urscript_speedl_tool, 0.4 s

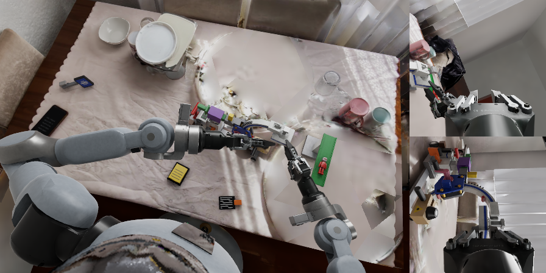R 263 810 272, -33 3 94, 1 -100 4, 19. L 168 654 223, 100 6 -3, 4 -92 -40, 28. Camera 1011, 0 94 35, 100 0 0

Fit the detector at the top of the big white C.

speedl(in_tool([0.004, -0.002, 0.004, 0.00, 0.00, 0.00]), a=5) # right
rq_move(255) # right
speedl(in_tool([0.000, 0.000, 0.000, 0.00, 0.00, 0.00]), a=5) # left
rq_move(183) # left
